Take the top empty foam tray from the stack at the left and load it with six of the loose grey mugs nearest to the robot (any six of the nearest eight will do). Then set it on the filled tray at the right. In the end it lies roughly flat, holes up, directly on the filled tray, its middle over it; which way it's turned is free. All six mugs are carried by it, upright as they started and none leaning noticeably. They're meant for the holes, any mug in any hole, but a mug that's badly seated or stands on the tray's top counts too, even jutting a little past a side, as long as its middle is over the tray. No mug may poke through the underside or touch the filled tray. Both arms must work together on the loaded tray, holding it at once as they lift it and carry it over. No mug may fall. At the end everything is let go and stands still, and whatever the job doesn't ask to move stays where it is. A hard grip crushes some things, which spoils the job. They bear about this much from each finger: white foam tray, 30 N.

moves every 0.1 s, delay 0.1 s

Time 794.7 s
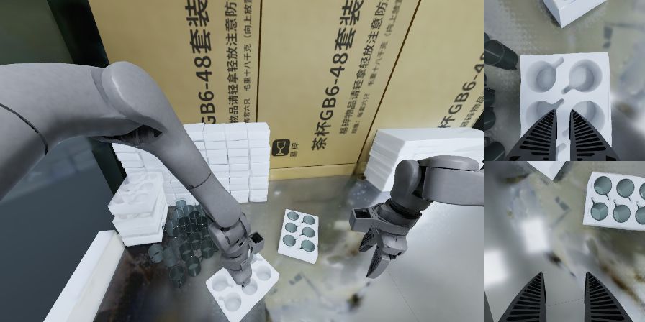C533 R598650333500600500521500598075e633543264 L499683334508599513561505421024e466516319 E500533

L503500499
L502500500
L502500500
L502500500
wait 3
L501505500501499500500
L502510501
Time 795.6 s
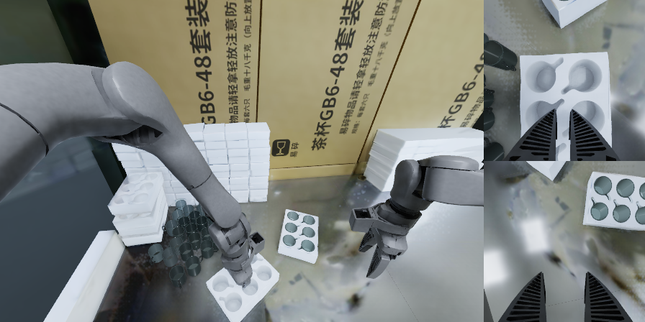C533 R598650333500600500521500598075e633543264 L500683334509599513561505421024e467517319 E500533

L501510501
L499507501
L499505501
L500504502
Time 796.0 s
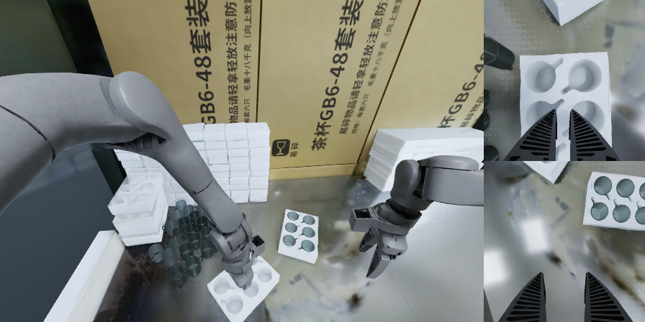C533 R598650333500600500521500598075e633543264 L500686334508599513562505422024e467519319 E500533

L500502502500500500539
L500501501500501500539
L499500501500501500522
hold
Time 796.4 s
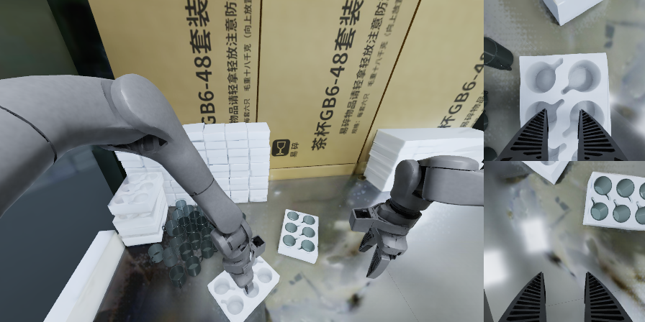C533 R598650333500600500521500598075e633543264 L501687334509599513562505421059e467520319 E500533

L498500501
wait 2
L499494501
L499488500
L501491500
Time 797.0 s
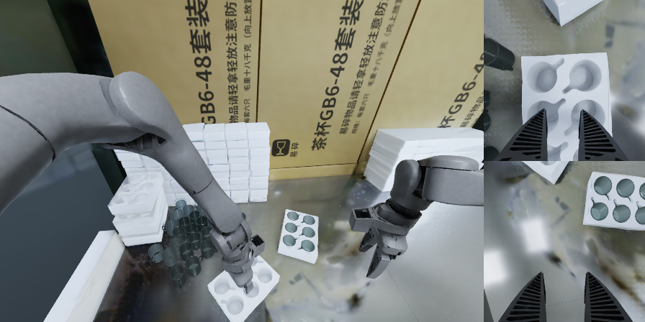C533 R598650333500600500521500598075e633543264 L500685334509599513561505421061e467519319 E500533

L500491500
L500488499
L500489500
L500488500
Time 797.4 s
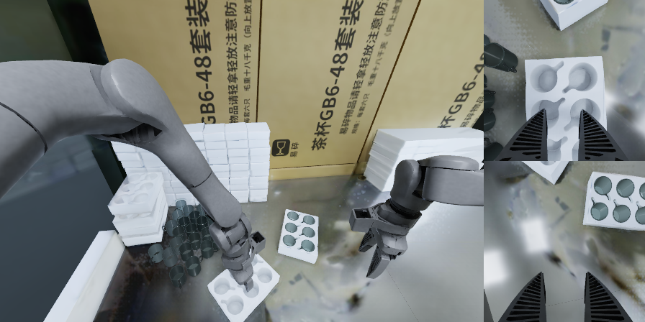C533 R598650333500600500521500598075e633543264 L501681334509599513561505421061e466515319 E500533

L500486500
L500489501
L499495501
hold
